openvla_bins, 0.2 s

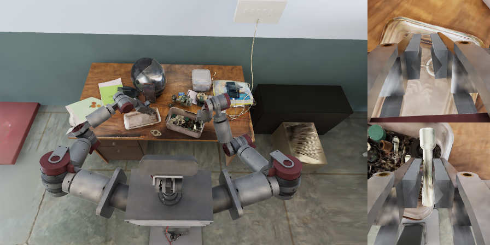R 113 -7 1282, 0 20 98, 100 7 -1, 12. L -211 -75 1402, 39 17 90, 58 71 -39, 10. Camera 1234, 2 -50 -87

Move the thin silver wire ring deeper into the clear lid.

176 129 135 129 127 123 0 118 136 139 127 127 125 52
